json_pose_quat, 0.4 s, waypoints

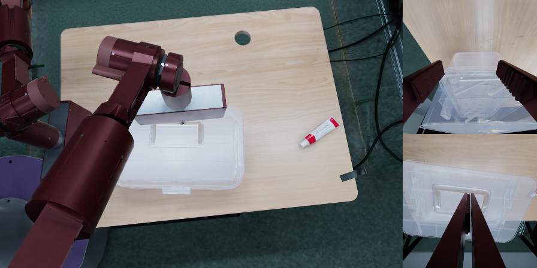R 535 -44 230, 3 9 -100, 94 -35 0, 0. L 325 -11 137, 22 -11 -97, 47 88 1, 73. Camera 474 -259 946, 11 23 -97, 90 -44 0
{"right": {"position": [0.535, -0.044, 0.230], "rotation": [0.026, -0.822, -0.568, -0.039], "gripper": 0.000}, "left": {"position": [0.325, -0.011, 0.137], "rotation": [0.120, 0.239, 0.963, -0.026], "gripper": 0.073}}

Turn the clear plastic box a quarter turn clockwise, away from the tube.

{"right": {"position": [0.540, -0.047, 0.230], "rotation": [0.037, -0.774, -0.630, -0.048]}, "left": {"gripper": 0.071}}
